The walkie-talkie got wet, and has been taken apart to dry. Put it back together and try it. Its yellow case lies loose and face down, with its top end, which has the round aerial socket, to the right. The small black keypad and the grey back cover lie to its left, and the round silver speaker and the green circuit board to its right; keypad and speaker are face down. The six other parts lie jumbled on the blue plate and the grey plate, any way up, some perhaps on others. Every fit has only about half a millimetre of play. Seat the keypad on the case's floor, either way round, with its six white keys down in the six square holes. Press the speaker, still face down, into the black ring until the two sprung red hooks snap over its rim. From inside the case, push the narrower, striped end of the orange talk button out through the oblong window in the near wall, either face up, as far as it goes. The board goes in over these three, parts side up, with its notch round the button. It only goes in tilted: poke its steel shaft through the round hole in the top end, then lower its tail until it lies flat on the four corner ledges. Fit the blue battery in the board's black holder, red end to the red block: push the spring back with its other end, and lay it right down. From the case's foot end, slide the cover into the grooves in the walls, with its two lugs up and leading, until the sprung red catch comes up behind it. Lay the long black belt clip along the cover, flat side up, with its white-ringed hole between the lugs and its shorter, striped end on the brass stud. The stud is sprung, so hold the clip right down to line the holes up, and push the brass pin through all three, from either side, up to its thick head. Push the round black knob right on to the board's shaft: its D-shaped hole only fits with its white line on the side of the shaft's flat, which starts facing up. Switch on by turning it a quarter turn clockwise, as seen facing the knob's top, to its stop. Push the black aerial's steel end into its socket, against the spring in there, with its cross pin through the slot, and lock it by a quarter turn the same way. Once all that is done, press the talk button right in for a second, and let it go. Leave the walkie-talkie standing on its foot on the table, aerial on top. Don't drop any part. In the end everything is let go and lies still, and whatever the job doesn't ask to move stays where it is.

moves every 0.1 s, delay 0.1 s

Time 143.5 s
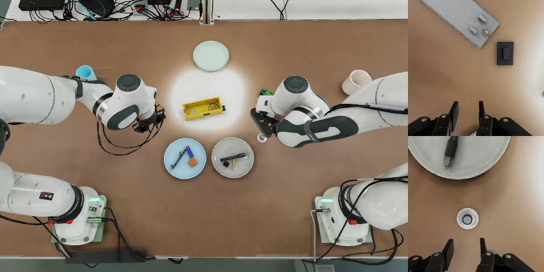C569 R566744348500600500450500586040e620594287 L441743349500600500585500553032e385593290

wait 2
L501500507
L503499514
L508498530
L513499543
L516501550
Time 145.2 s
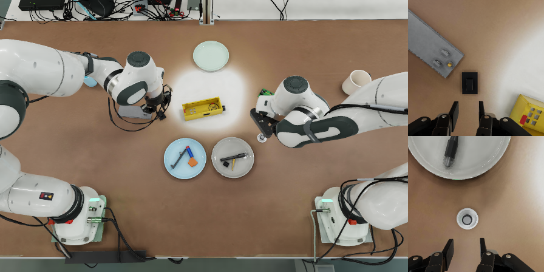C569 R566744348500600500450500586040e620594287 L447743371501600501584499554032e385599306

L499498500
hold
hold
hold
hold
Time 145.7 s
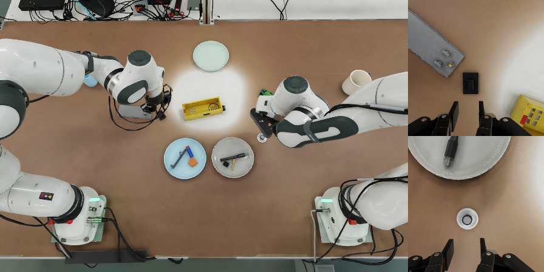C569 R566744348500600500450500586040e620594287 L447743371500600500584500554032e385599307

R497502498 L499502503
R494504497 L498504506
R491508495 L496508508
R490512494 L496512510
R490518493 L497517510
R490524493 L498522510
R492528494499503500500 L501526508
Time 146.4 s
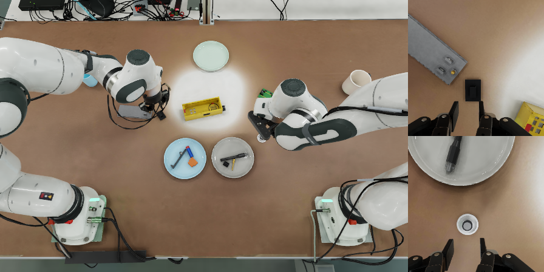C569 R563746346500600501447499585040e618594288 L443745373498600501584501554032e386600309

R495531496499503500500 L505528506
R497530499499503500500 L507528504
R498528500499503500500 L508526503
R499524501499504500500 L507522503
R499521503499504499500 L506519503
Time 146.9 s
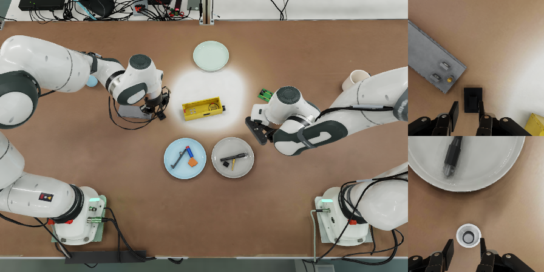C569 R562754344499600500447499585040e614597294 L443754374498600500584502554032e387604314

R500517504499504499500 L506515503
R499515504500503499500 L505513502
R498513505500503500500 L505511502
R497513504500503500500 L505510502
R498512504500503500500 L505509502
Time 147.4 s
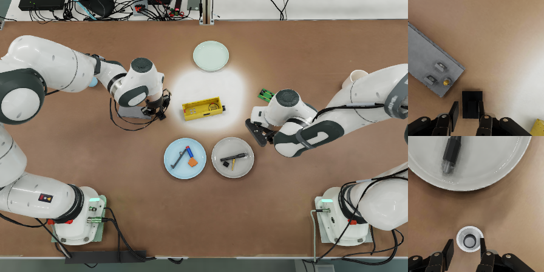C569 R562757344499600500447499585040e612598297 L443757374498600500584502554032e388606317

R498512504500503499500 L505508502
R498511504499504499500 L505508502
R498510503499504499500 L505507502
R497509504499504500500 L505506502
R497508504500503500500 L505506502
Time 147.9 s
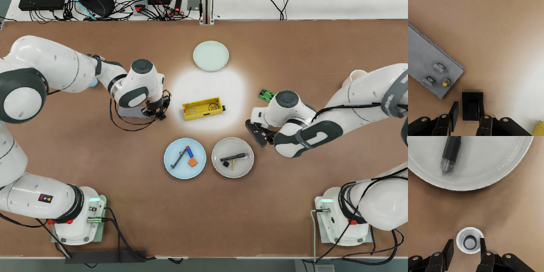C569 R563758344500600500447500585040e612599298 L443758374498600500584502554032e388606318

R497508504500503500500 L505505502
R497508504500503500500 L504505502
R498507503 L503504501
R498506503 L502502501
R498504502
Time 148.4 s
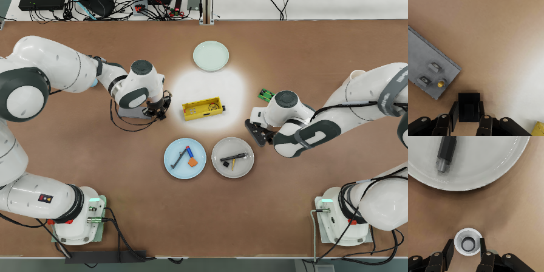C569 R562760344500600500449500586040e611599299 L444760374500600500584500554032e388607319

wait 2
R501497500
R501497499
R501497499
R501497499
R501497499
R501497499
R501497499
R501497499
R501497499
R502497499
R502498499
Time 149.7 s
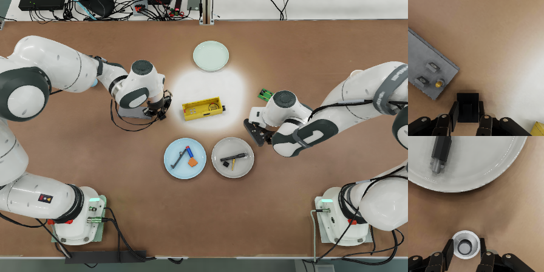C569 R561760345500600500450499586040e610600300 L444760374500600500584499554032e388607319

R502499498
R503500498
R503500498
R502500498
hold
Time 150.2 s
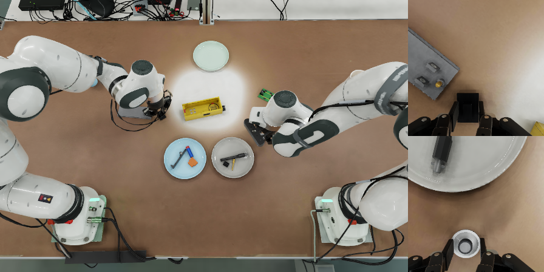C569 R562760345500600500450499586040e610600300 L444760374500600500584499554032e388607319

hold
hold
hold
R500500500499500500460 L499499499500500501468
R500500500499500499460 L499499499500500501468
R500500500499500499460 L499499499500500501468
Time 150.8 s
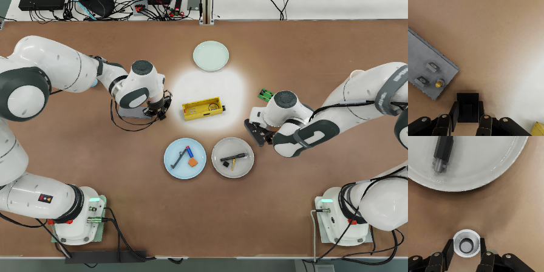C569 R562760345500600500450500586026e610600300 L444760375500600501584499554017e388607319

R500500500499500500475 L499500499499500500483
R499500501500500500481 L499500499499500500489
R499500501500500500481 L499500499499500500489
R499500501500500500481 L499500499499500500489
hold
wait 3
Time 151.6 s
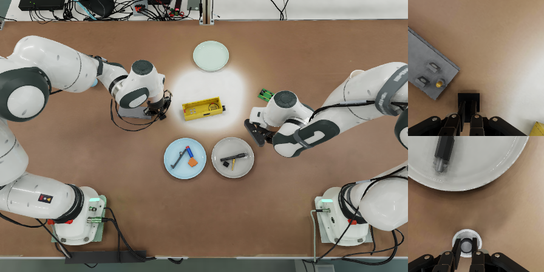C569 R562760344500600500450500586019e610600300 L444760374500600500584500554012e388607319

hold
hold
hold
hold
hold
hold
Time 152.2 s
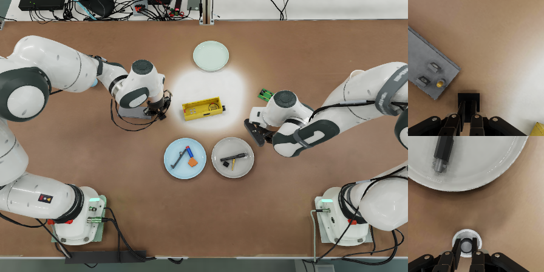C569 R562760345500600500450500586019e611600299 L444760374500600500584500555012e388607319

R500496500 L500495500
R500492500 L500491500
R500481501500501500490 L501479500
R500470502 L503468502
R499460509501508499490 L515455504500504501490
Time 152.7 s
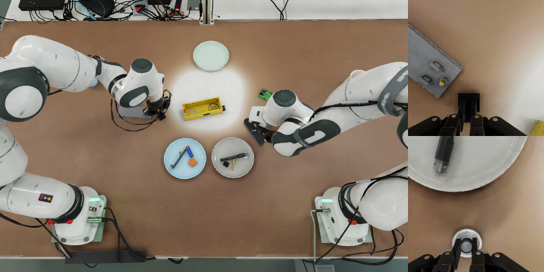C569 R562757345501600500450500586019e612598297 L444757374500600498584501554012e388606317

R498454515501514498490 L525447506499507502490
R496455529503526496490 L547451509496512503490
R492460539504536494490 L566459512494516503490
R490467551506543492490 L580479515491518503490
R490473560508547490490 L590499517489520503490
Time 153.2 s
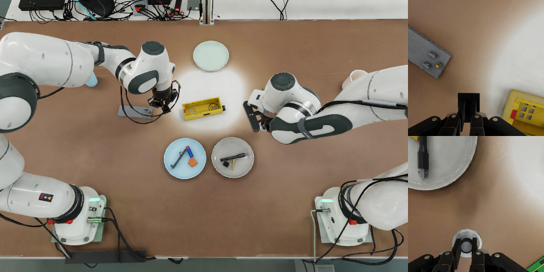C569 R561740355508600503480499598019e616595291 L457738374493600493591509540012e390605315

R489480565509548490490 L583521518489517502490
R486486566510548490490 L571537520490513501490
R485496558509542491490 L546541521494508501490
R485503551508536492490 L526538521497504501490
R488511537506524494490 L511526520
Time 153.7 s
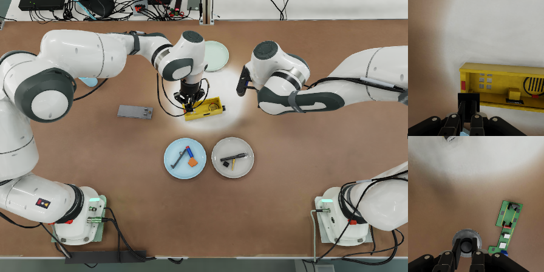C569 R560728376523597506538486591019e613598297 L481743374490598480596514523012e401618325

R491515526504515496490 L505515518502501501490
R493515516503508497490 L503507516504501502490
R495513509502504498490 L503505514504501502490
R496510505 L503506512504501502490
R496508504 L502507511504501502490
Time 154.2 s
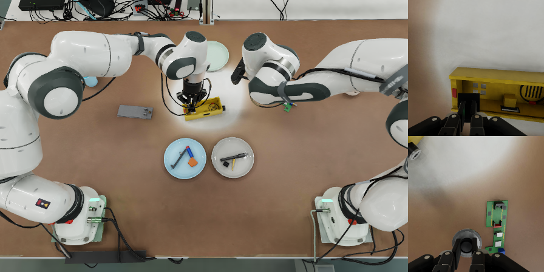C569 R558730382526596506550482585019e609602302 L481745377490597480596514522012e403622328

R496508504 L503508509503500502490
R496508504 L503507506
R496508504 L503506504
R497507503 L502504502
R498505503
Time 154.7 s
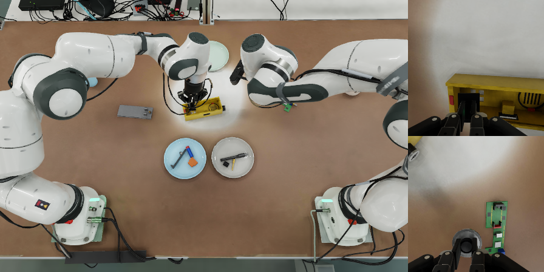C569 R558731382527596506549480585019e608602303 L482747379489598482596515522012e404624329

R499503502
L499498500
L499497499
L499498499
L499498499
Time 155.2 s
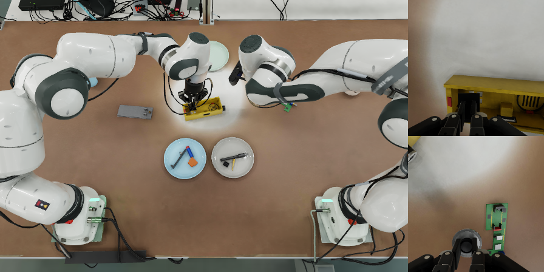C569 R557732383527596507549480585019e607603304 L482747379489598482596515523012e404624329

L499498499
L499498499
L499498499
L499498499
L499498499
L499498499
R501499499 L499498499
R501499499 L499498499
R501499498 L499498499
R501499498 L499498499
R501499498 L499499499
R501499498
R501500498
R501500498 L499500498
R501500498 L499500498
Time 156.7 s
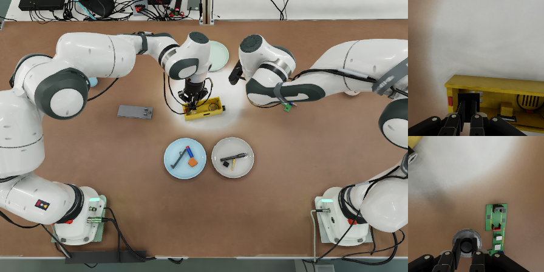C569 R557732383527596507549480585019e607603304 L482747379489598482596515523012e404624329

L499501498
hold
hold
hold
hold
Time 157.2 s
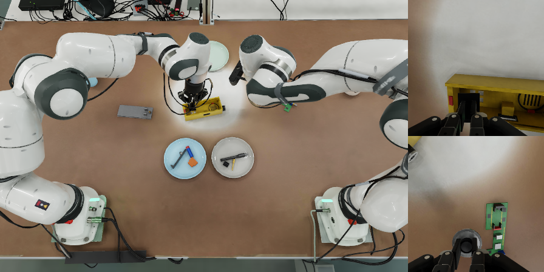C569 R557731382527596507549480585019e607603304 L482747378488598482596516522012e404624329

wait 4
L502503500500501499490
L504506500
L504511498501502499490
L505516497
L505519498
L504522500
L505522502
L505522504
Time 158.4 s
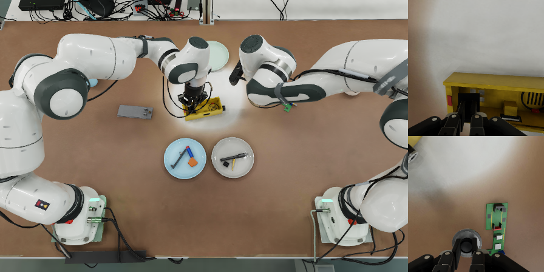C569 R557731383527596507549480585019e607603304 L481750377489598483597515521012e404624329

L505521504
L505520504
L505518504
L505516504
L505515504
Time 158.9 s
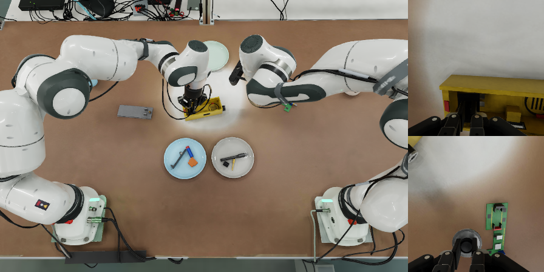C569 R557731382527596507549480585019e607603304 L481754376489598482597515521012e404625330

L506514504
L506513504
L506513505
L506513505
L506513505
L507513505
L507512506
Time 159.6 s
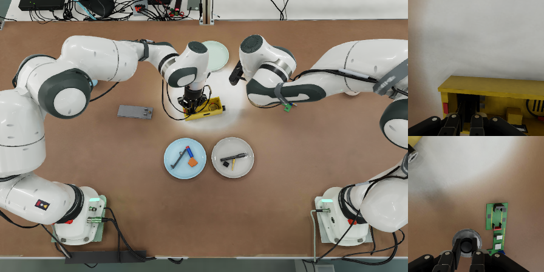C569 R557731382527596507549480585019e607603304 L481756376489598483597515521012e405626330

L507511506
L507509507
L508507508
L508506508
L509506508
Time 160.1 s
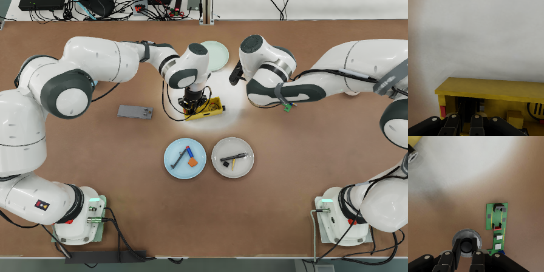C569 R557731382527596507549480585019e607603304 L481757376489598483597515521012e405627330

L508507508
L508507508
L508507508
L507507507
L507507507
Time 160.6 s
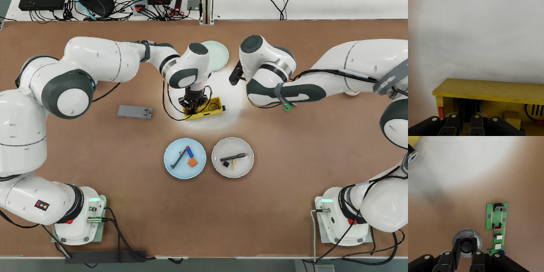C569 R557731382527596507549480585019e607603304 L482757377489598483597514521012e406627330

L506506506
L506506506
L506505505
L504504503
L501502501
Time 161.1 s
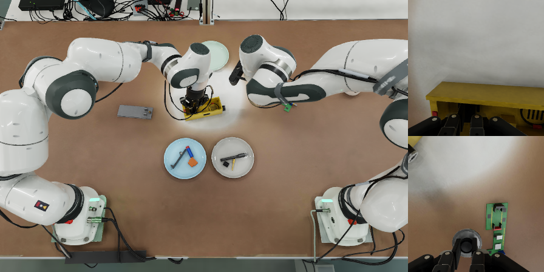C569 R557731382527596507549480585019e607603304 L483758378489598484597514521012e407629331

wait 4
L498500497
L496499495
L496500494501501499490
L496500494503501498490
L496501494504501497490
L497501494505501496490
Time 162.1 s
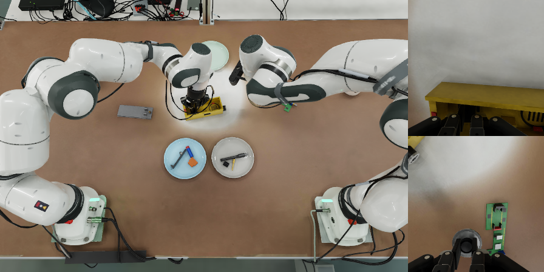C569 R557731382527596507549480585019e607603304 L484758379489598484597514521012e407629331

L496502493506501495490
L495502492506501495490
L493502492506501495490
L493502491506500495490
L492503491506500495490
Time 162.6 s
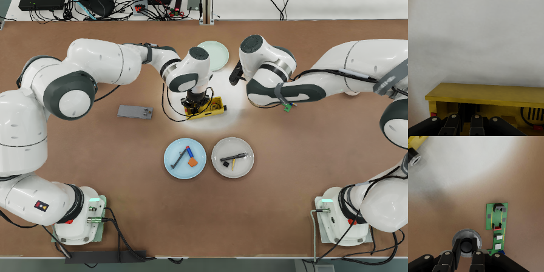C569 R557731382527596507549480585019e607603304 L485759379493599491597509520012e406627330

L492503491506500494490
L494503494506500494490
L495502496505500495490
L494502496504500496490
L494502495502500497490
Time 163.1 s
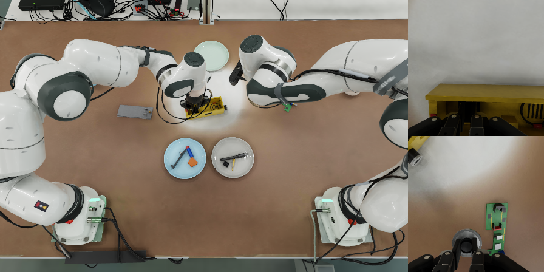C569 R557731382527596507549480585019e607603304 L485759379497600498598503521012e405624328

L493501495
L493501495
L493501495
L493501495
L493501495
L493501495
L496500497501500499514
L498499498500500500514
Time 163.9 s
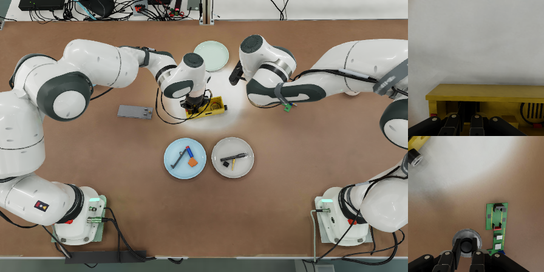C569 R557731383527596507549480585019e607603304 L485759379498600498598503521012e405624328

L499498499500500500514
L500498499500500500507
L500494499
L499490499
L499479499
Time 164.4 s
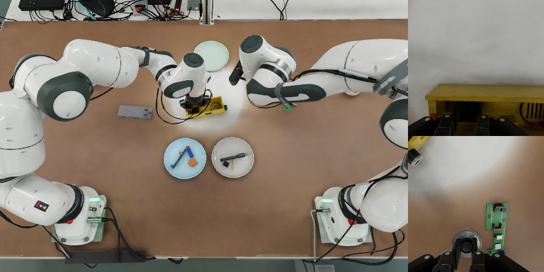C569 R557731383527596507549480585019e607603304 L485759379498600498598502521026e405623328

L498469498
L495456496501506497500
L492445493501511494500
L485444490503521489500
L477448487504528485500
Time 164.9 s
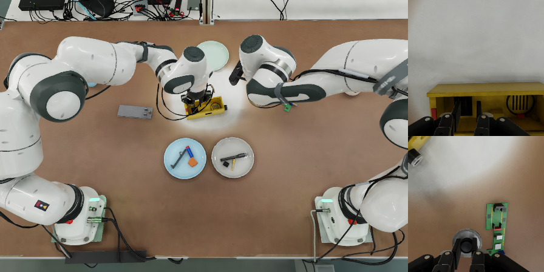C569 R557731383527596507549480585019e607603304 L488748382502600501599498512026e401619326

R493502500 L470461485508535480500
R485504500 L466472482511539478500
R467510499 L463484481515541478500
R450514499500501500490 L463491480518541479500
R431520498500503499490 L465495481521540480500
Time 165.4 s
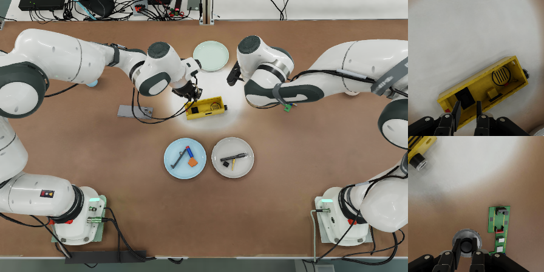C569 R552732382526596507549481585019e604606305 L483738381533594507588472461026e384610323

R419525497499503498490 L468495482524539481500
R413528496499504498490 L472498484527538481500
R412530498499504498490 L478501484528537480500
R424528499499504498490 L483513484529535479500
R436526501499504498490 L487522485530534479500
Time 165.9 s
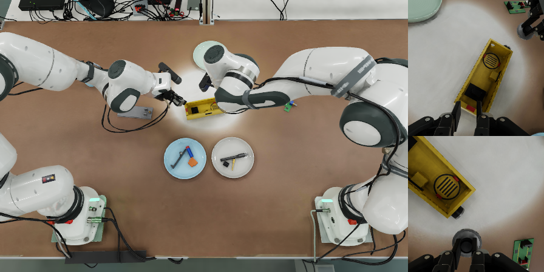C569 R522741380526596508550480584019e590618312 L472738379558580515551479417026e366614329

R456520502499503498490 L491531486527528481500
R471514502499503498490 L496537487524523483500
R484507501499503499490 L502529490517516487500
R492501500499503499490 L508519494512510491500
R496497498 L510505499508506494500
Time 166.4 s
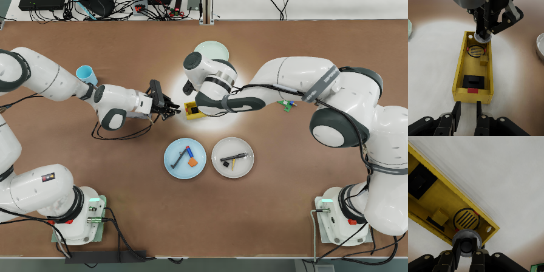C569 R511748381526596507551480584019e581629315 L468752375575564515522496403026e356632341

R498496496 L508494502506503497500e497508503
R498496495 L504489502505502498500
R499497495 L501487500504501499500
R498498495 L499489499
R497499496 L498491499
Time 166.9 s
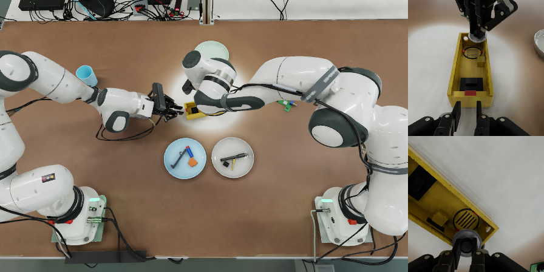C569 R511747381527596506552480583019e581629315 L471753376577562515519499402026e356638344

R498501498 L497492498
L496493496
R500502501 L495495495
R501501502 L495497496
R501500502 L497498498
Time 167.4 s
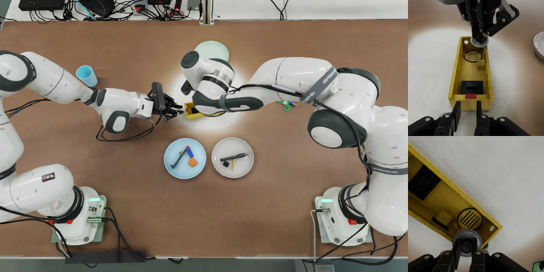C569 R510747380527596506553480583019e581630315 L471751375578561516519500402026e355638344

L498498500
hold
hold
hold
hold
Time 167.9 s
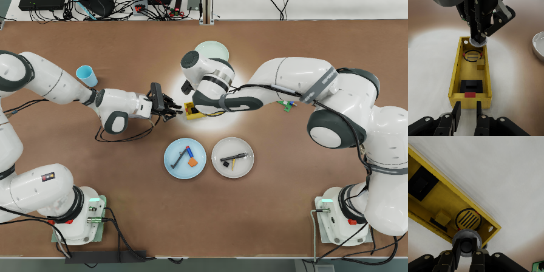C569 R510747380527596506553480582019e580630315 L470750375578561516519501402026e354637343

hold
L501502499
L501502499
L502502500
L501502500
L501502500
L501502501
L500502501
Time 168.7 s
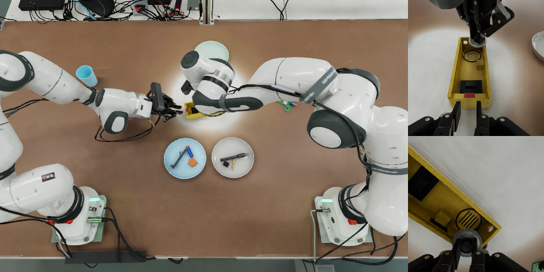C569 R510747380527596506553480582019e580630315 L470750375577561516519501402026e355636343

L500502502
L499502502
L499501502
L500501502
hold
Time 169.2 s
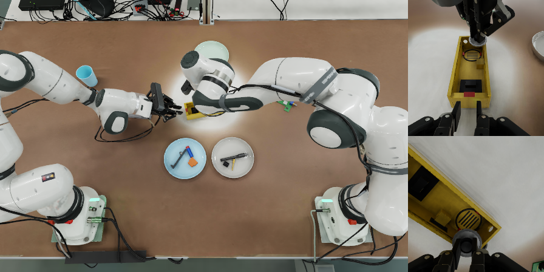C569 R510747380527596506553480582019e580630315 L470751375577562516520500402026e355636343

hold
hold
hold
hold
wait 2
L500500499500500500540
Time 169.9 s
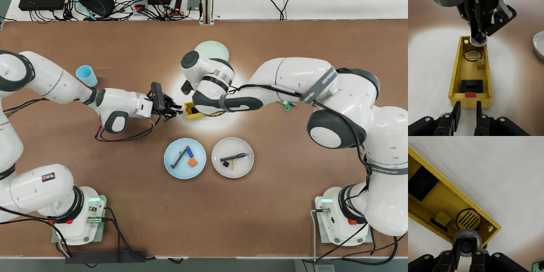C569 R510747380527596506553480582019e580630315 L470751375577562516520501402026e355636343

L500500499500500499540
L500500499500500499540
L500500500500500499540
L500499500500500499537
L501499499500500499525
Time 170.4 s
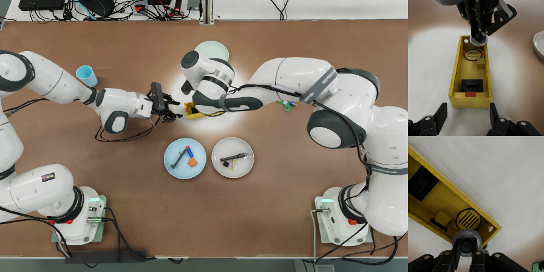C569 R510747380527596506553480582019e580630315 L470751375577562516520501402075e355636343

L501499499500500499512
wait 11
L503503500
L506505500
L511509501
L516512502500499498500
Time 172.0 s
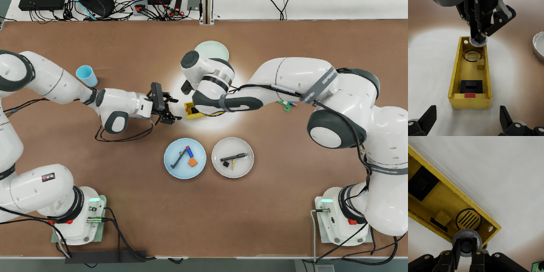C569 R510747380527596506553480583019e580630315 L471751375578561515519500402088e356638344

L519515505e510522511
L521518508e511524512
L520517509
L518515509
L515512509
